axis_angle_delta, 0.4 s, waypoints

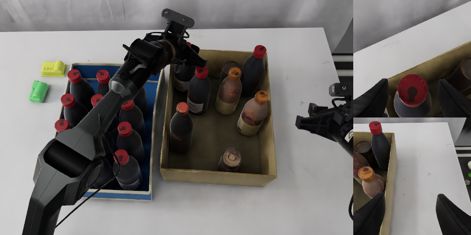R 298 -317 303, 76 -5 -64, -7 -100 0, 53. L 546 -41 204, 65 -39 -65, -52 -85 -1, 54. Camera -3 0 865, 46 -2 -89, -2 -100 1

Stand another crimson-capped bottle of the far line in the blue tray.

right gripper: 5.4
left position: 0.3 -0.1 -0.5; rotation: -0.11 -0.91 0.40 0.5; gripper: 5.4
